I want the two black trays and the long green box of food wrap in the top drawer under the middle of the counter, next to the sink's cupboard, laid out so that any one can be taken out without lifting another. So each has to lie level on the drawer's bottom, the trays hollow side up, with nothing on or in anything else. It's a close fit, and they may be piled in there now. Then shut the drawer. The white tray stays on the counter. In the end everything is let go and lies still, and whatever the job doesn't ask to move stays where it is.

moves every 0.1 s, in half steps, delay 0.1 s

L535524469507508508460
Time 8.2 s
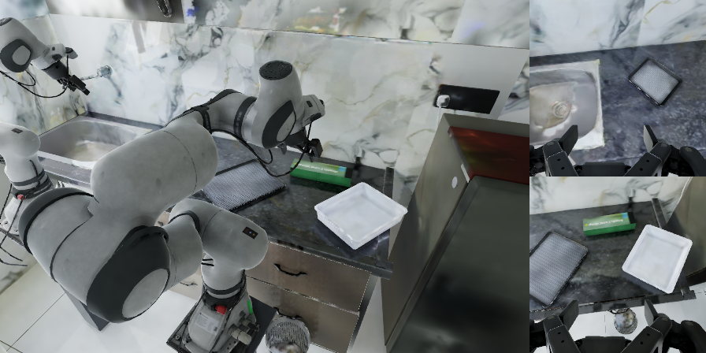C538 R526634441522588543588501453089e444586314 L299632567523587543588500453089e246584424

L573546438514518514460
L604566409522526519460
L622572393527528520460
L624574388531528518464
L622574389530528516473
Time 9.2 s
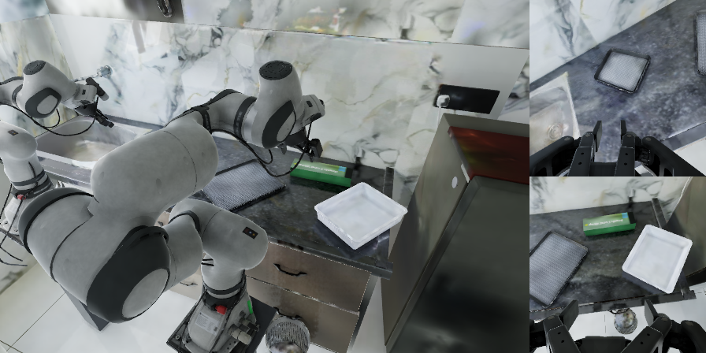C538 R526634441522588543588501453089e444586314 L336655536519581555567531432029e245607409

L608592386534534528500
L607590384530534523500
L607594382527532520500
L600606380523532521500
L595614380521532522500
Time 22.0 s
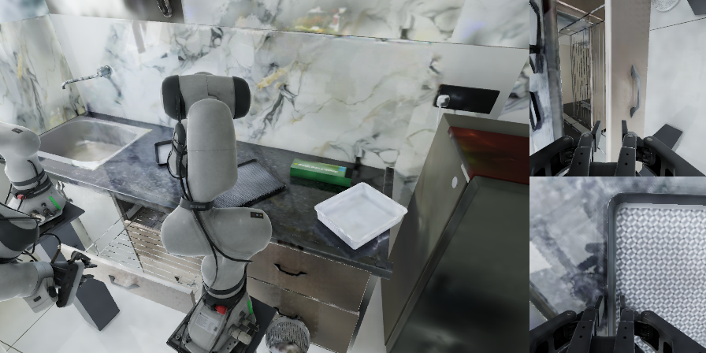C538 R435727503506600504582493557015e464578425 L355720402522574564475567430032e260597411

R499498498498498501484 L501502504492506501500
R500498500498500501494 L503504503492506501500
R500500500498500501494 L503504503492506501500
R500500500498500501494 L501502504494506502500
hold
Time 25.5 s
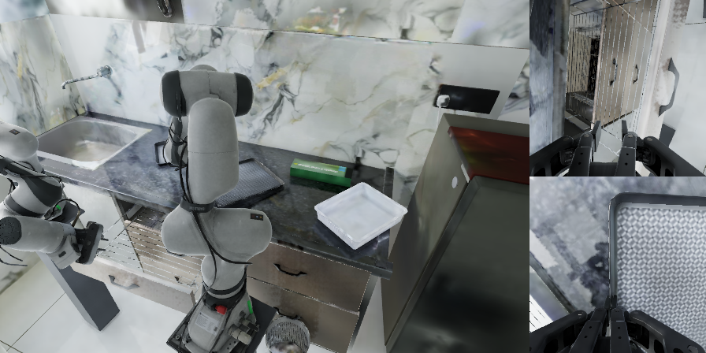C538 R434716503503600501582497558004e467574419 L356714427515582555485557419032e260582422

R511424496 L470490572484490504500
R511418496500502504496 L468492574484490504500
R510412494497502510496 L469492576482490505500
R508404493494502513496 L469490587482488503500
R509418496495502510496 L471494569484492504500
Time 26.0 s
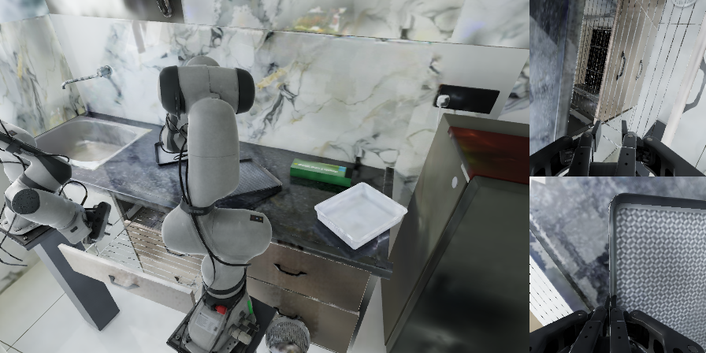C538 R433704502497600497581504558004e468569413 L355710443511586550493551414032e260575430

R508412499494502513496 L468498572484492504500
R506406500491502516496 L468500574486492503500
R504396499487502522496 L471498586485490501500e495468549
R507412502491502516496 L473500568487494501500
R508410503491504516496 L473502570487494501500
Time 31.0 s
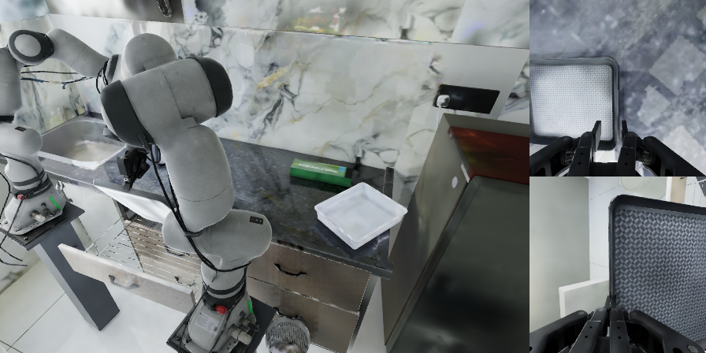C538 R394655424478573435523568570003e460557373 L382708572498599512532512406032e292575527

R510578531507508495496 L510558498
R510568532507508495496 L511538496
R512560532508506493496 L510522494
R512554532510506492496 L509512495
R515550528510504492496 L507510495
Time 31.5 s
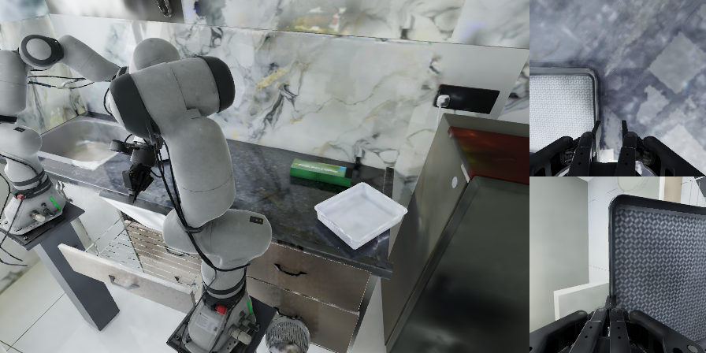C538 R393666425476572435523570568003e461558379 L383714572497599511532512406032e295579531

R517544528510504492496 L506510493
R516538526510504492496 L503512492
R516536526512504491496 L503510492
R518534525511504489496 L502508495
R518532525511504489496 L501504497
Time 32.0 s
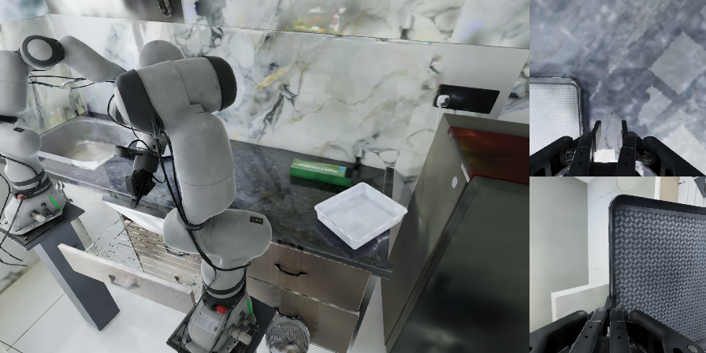C538 R393672427475572435523570568003e461558384 L384715571496599513532514406032e296580531

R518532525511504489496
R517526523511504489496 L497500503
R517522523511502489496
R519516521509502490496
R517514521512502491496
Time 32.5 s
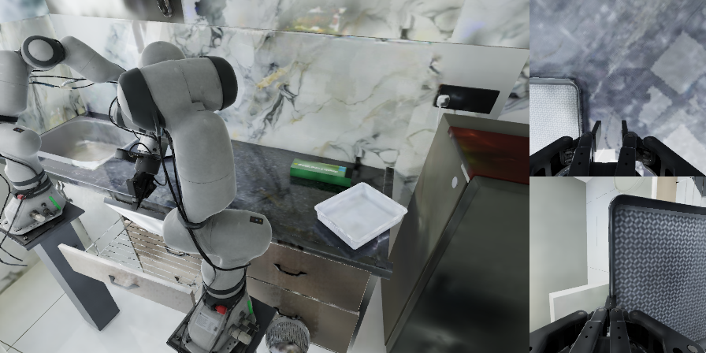C538 R393674427475572435523570568003e461559385 L384715571496599513532514406032e296580531

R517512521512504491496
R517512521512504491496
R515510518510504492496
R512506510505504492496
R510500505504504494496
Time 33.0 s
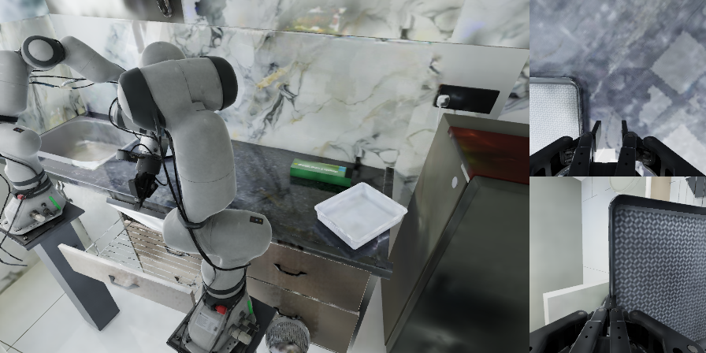C538 R394676429477575438524567571003e461559385 L383715571495599513532514406032e296580531

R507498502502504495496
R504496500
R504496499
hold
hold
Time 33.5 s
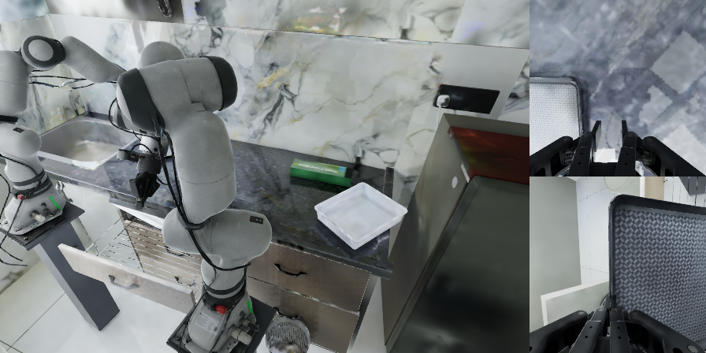C538 R395676430477576439527565571003e461558384 L383715571495599513532514406032e296580531

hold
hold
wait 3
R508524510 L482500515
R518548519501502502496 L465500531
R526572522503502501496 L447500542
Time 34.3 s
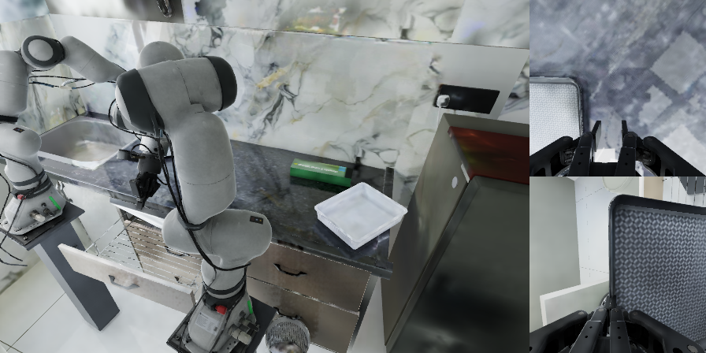C538 R397677430477577440528564572003e461559385 L382715573495599513533514407032e295580531

R529584521503502501496 L437500548
R526588512503498501496 L434502547
R521588505505496502496 L435500542
R514590508511496500496 L454498524
R512596510514496497496 L473496508
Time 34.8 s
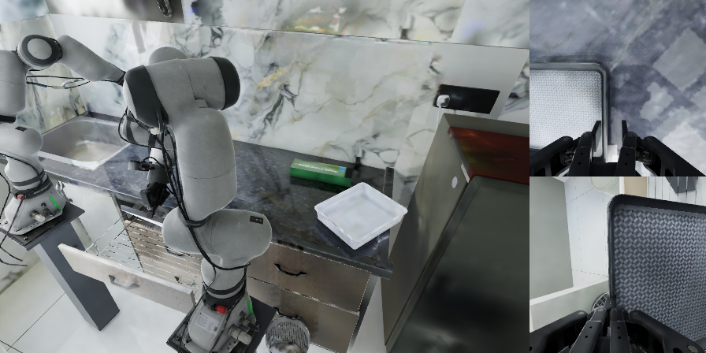C538 R401691433477580444531560574003e462560390 L372716583493599512534513407032e291580533

R508594510525494493496 L488494496502504495500
R504588509532494488496 L496492491503504497500
R501584508539496485496 L496492491503504497500
R498578507544496481496 L493492494
R500584506544498481496 L495494498
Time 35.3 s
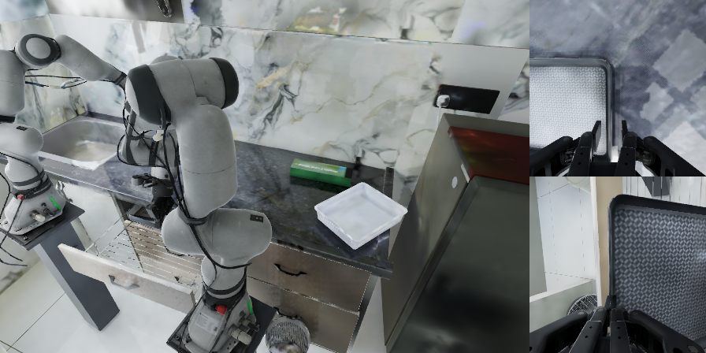C538 R403707437484591462534541585003e461561394 L371716582495599512532513406032e289579533

R501592508540498482496 L494496500
R501586508534500487496
R498592507528500489496
R499600509526500490496 L504504499
R498604511524502491496 L506504498
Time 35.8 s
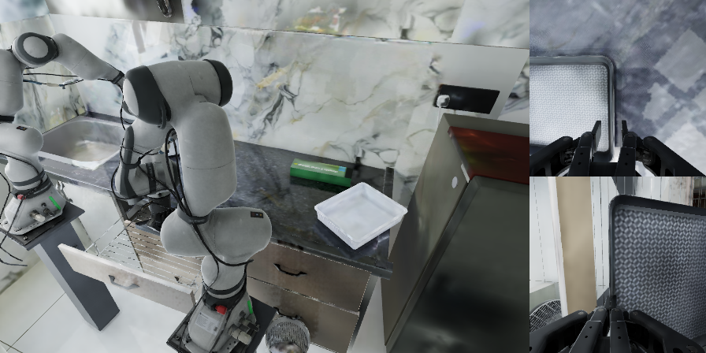C538 R404720439494598484535517592003e457563398 L369715583495599514532514406032e289577531

R496612506523502493496 L506502498
R494614502523502493496 L506502500
R496616501522500491496 L505502502
R496616500522500491496 L503502503
R494618502522500490496 L503502503
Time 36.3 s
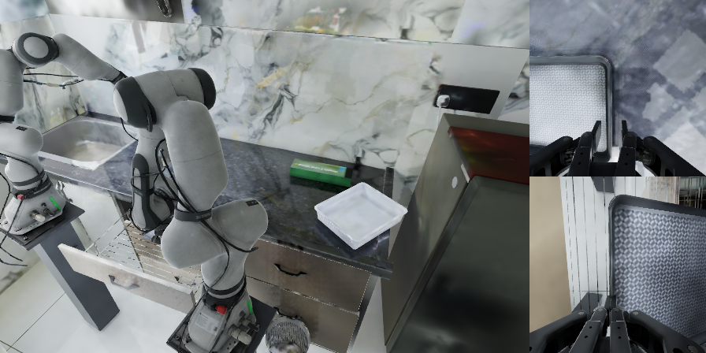C538 R405739441500600503536498593004e442573407 L370715582495599513532514406032e289577531

R497606503518500491496 L503500503
R500610504517500489496 L503500503
R505608507518498491496 L503502503
R508600510516498492496
R510594509514498492496
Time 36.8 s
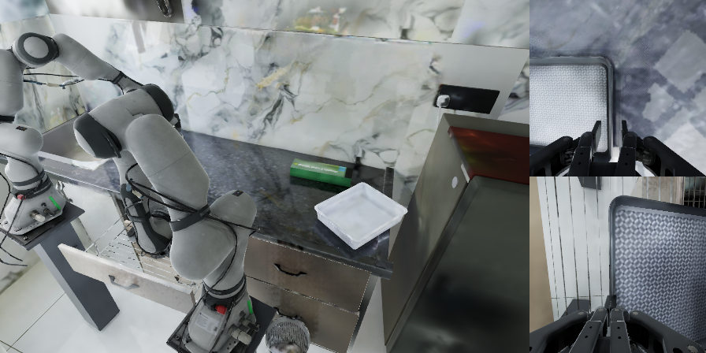C538 R403752440503599513537487592003e421584403 L370715582495599513532514406032e289577531

R510584509512498491496
R512574508510500492496
R514560508506500493496
R516554507506500493496
R517548506505498496497
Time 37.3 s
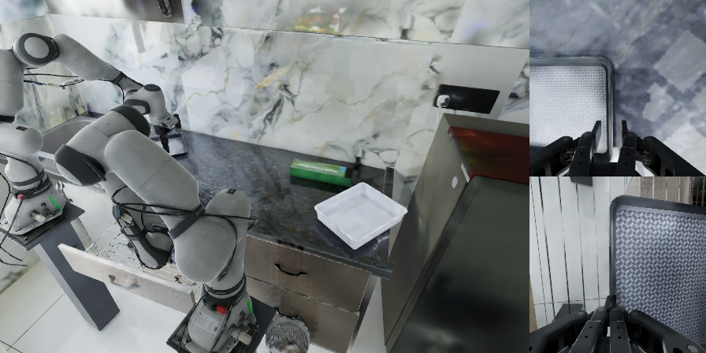C538 R402761441506598519536480591003e408596397 L370716582496599513532514406032e289578532

R517546504505498496496
R518546502505498496497
R518548502504498494497
R518544502504500494496
R518540502
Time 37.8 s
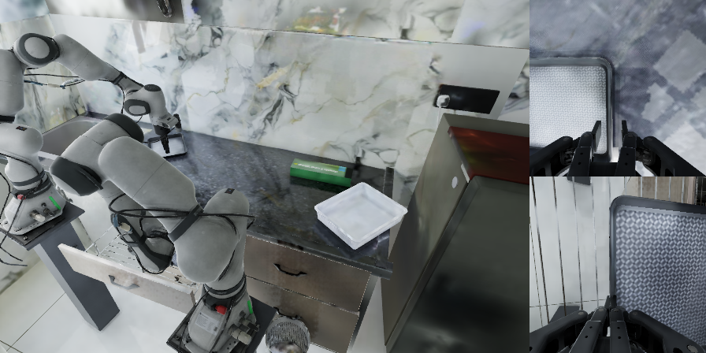C538 R402765441507597522536477590003e404600395 L370716582496599513532513406032e290578532

R518534502
R520530501
R520526501
R520524501
R520522501
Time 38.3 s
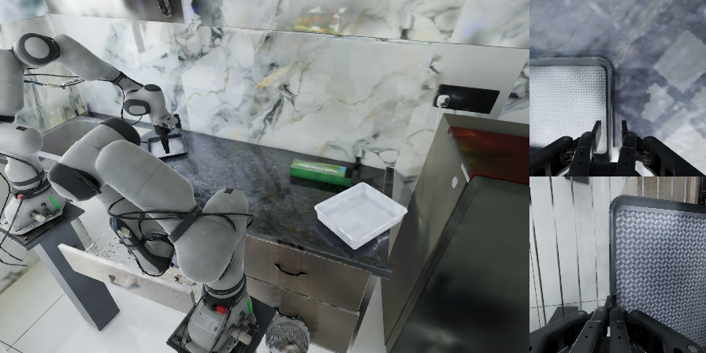C538 R402767441508597523536476590003e403603394 L370716582496599513532513406032e290578532

R515518501
R511510500
R504504500
hold
hold
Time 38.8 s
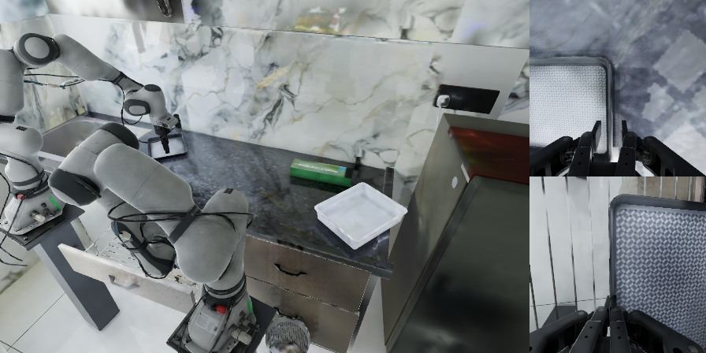C538 R404769442509597523536475590003e401606394 L370716582495599513532514406032e290578532

hold
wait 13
R499496498498500501514 L498516505
R499496498498500501510 L494536513
R499496496498500501510 L495552515
R498496494498500501506 L496568512
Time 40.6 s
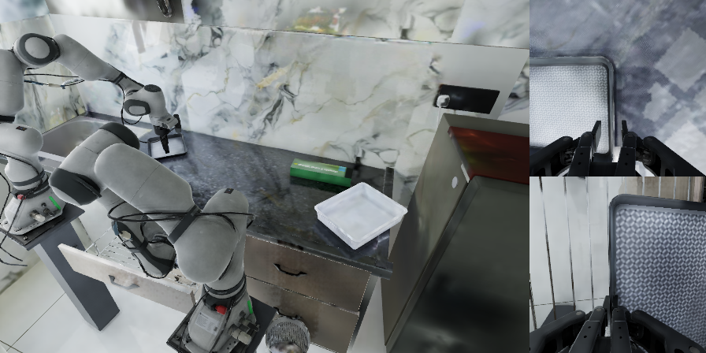C538 R404769442509597523535475590010e402605395 L369717583494599514531515406032e290578532

R496478489 L505568509
R494460483 L513562506498496494500
R495434482 L517548506499494492500
R497412482 L517536506499494492500
R501420485 L517524506501494491500
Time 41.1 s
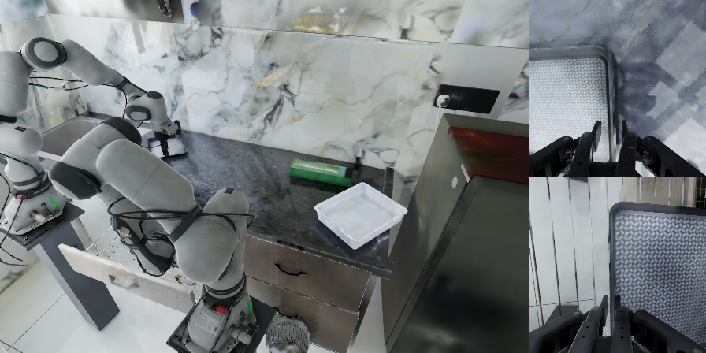C538 R403763441508597522536476590013e405599394 L367725584492599513530514406032e292583536

R505410490 L517518504502494493500
R508406493 L516516502502496493500
R509398495 L513514501500496494500
R507416495 L513514501500496494500
R506414493 L510514503500496494468
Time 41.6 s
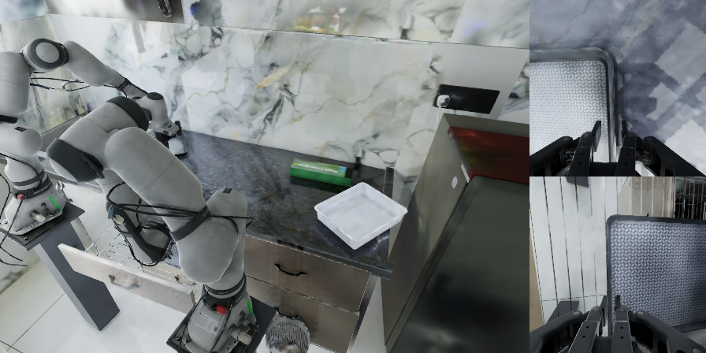C538 R403749441508597522536476590013e413585390 L368726585493599513530515406032e292584537

R509410495 L507512502500496496468
R510400498 L504508500499498498472
R505418496 L502502499499500498482
R513416499 L502498499500500500491
R521416505 L501498497500500500493
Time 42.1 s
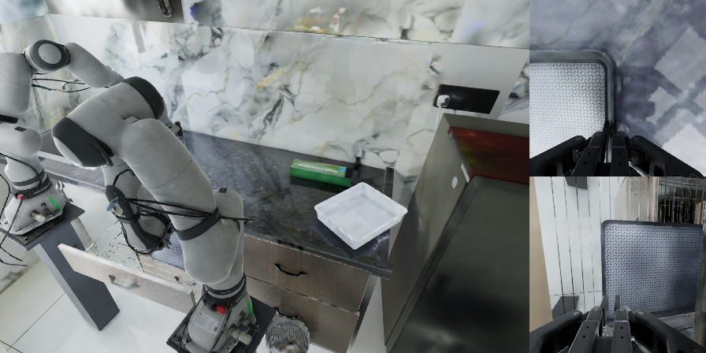C538 R405733441509597522536476590013e428572384 L369728585495599513532514406007e292585538

R528408513 L501498497500500500493
R520426507 L501498497500500500493
R526432512499500503540
R534436517497500503540
R546432530498502505540
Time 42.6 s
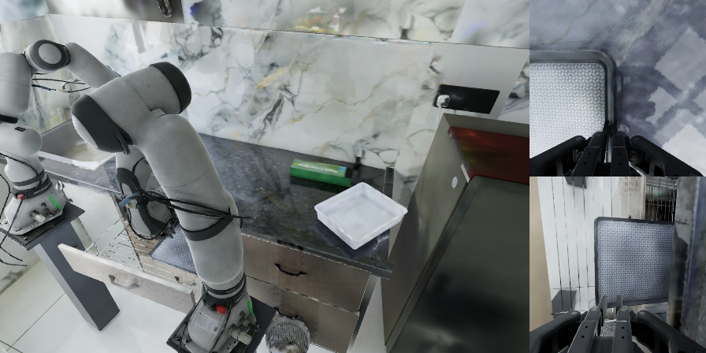C538 R412721444510597523533475591026e445563382 L369728585495599513532514406007e293585538

R531446525498504505540
R533452526497506508540 L499490498
R538458532497506510540 L499480498
R550454547499506509533 L499472498
R536460548501508508524 L497472499
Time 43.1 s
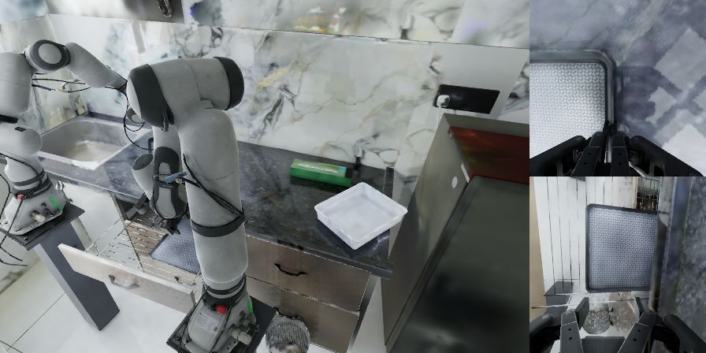C538 R423714448511597520531477592075e469559389 L370727585496599513532514406007e292584537

R542460554501508508514 L498454494
R546460559503504507505 L496438489
R560458567 L494422485
R548464559 L485432484
R552462562503500503500 L477432479495502504494
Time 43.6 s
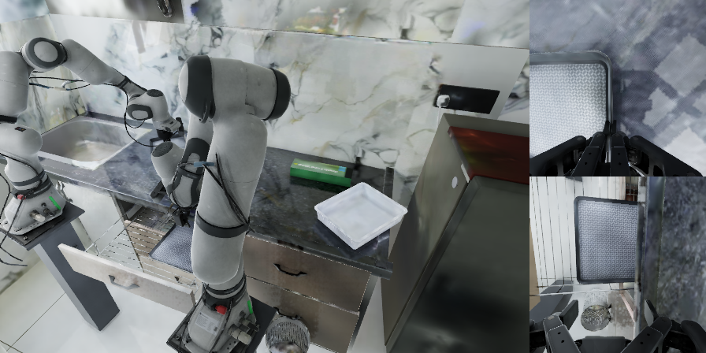C538 R434710455508598518534480592089e490561390 L373719585498599515534515407005e292581535

R557462564 L472432472493504505495
R568460572 L470428467493504505496
R555464565 L468440472494504507496
R559464565504502500500e564522482 L467442459497508508496
R564464567e561522481 L466442445497510508496
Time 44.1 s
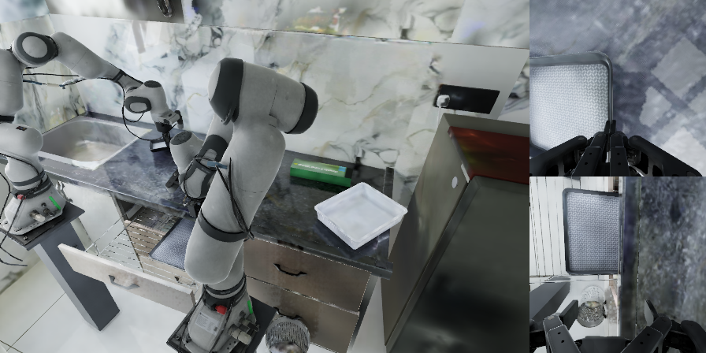C538 R444706461506598517534482592089e501564387 L374711582499599513534512407004e289576530

R575462574 L466440429497514508496
R562468566 L463448442498512507496
R568470566503502501500 L457458433501514508496
R573472566 L455468423501516508496
R582470574 L456474408501518508496
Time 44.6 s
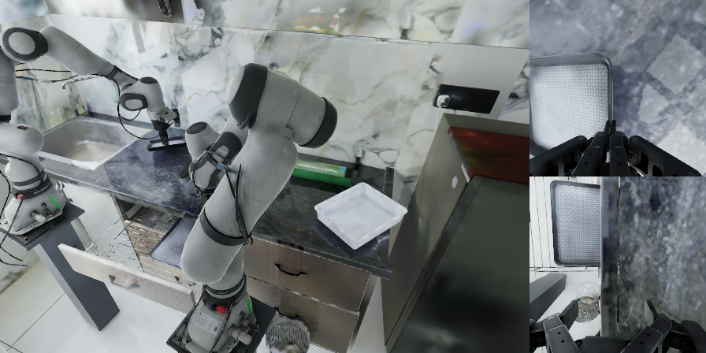C538 R456701469506598517533482593089e511567383 L374704570499599511528511405003e287570522

R567474562502502499500 L461478425502516506496
R569476563 L463480426502516506496
R572476565 L462480424503516503496
R581474572500502500500 L463480416503518503496e495458397
R569478562 L464482434503516503496
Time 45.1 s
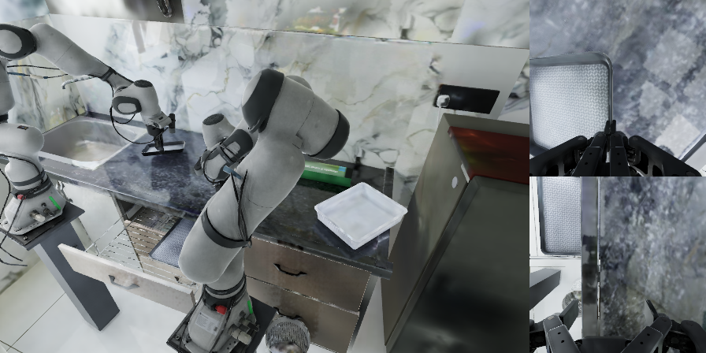C538 R467698476506598517532482593089e516570380 L374703556499600510521510403003e287566513

R571478563 L463482433506516504496
R574480566 L466482429506516504496
R584478573500504500500 L468482418505518502496
R569480563 L470484434506516504496
R571482567 L467484436508516503496
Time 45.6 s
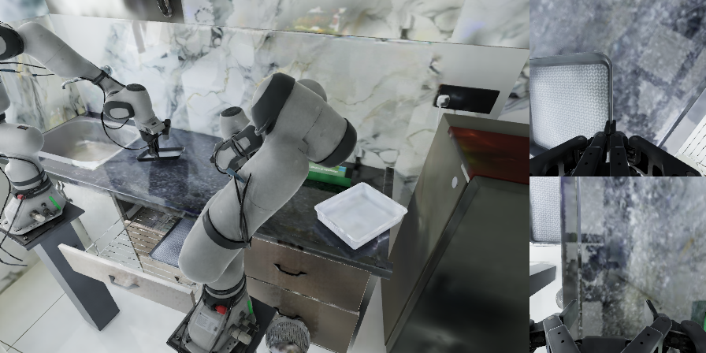C538 R481696484505599516532483593089e520573380 L372702538500600508512508401003e287561500

R570482570500504500500 L466484434508518503496
R579482577 L468486422508520503496
R565484569 L467488442510516503496
R568484572500502500500 L466488440510516503496
R572484575 L463488437510518503496
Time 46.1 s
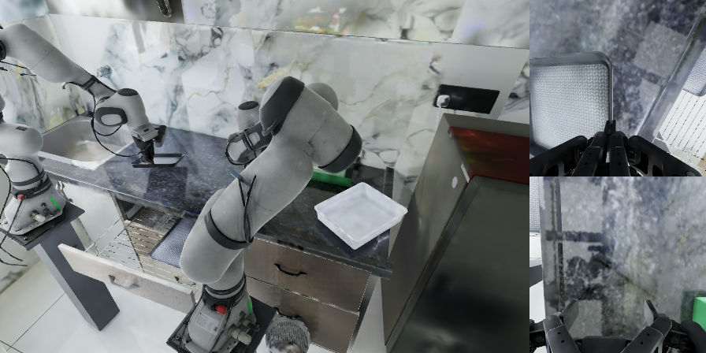C538 R493695491504599515532484594089e524576381 L371700524501600508503508400003e286559485

R583484582 L463490426510520503496
R567484573 L466490445510516503496
R569484574 L464490445509516501496
R572486577 L461490444507516502496
R584484586501504497500 L459490432507516502496
